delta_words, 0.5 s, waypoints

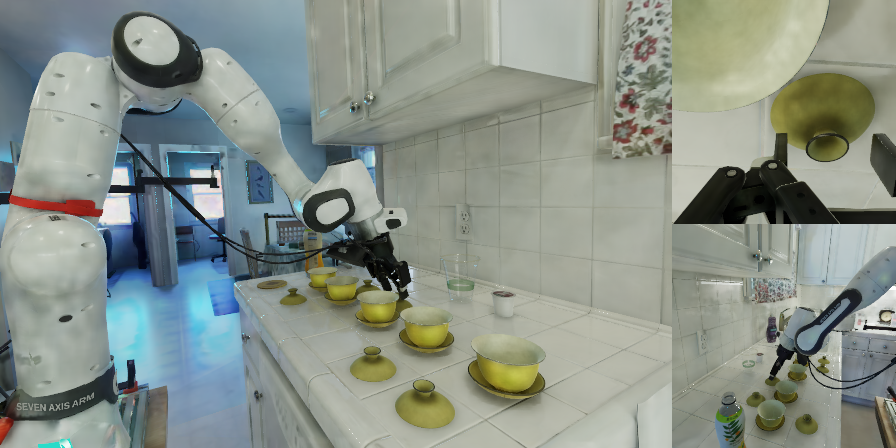R 135 243 781, 34 92 20, -51 0 86, 57. Camera 280, 0 9 100, 100 5 0

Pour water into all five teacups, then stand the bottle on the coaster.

R left 2 up 67 near 3 tipaway 0 open 31
